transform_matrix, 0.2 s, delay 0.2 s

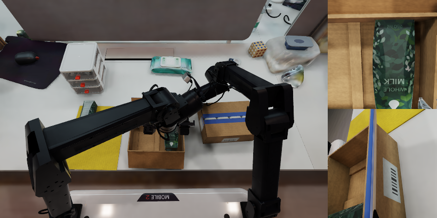R 366 -68 102, -27 90 -35, 76 -2 -65, 4. L 258 -18 128, 28 -1 -96, -2 -100 0, 67. Camera 0 -4 704, 50 -1 -86, -1 -100 1
right matrix: 0.590 0.760 -0.272 0.366 0.440 -0.021 0.898 -0.068 0.677 -0.649 -0.347 0.102; gripper: 0.004
left matrix: 0.961 -0.024 0.277 0.258 -0.023 -1.000 -0.005 -0.018 0.277 -0.001 -0.961 0.128; gripper: 0.067

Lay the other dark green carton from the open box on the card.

right gripper: 0.000
left matrix: 0.959 -0.017 0.281 0.257 -0.019 -1.000 0.003 -0.028 0.281 -0.009 -0.960 0.128; gripper: 0.068
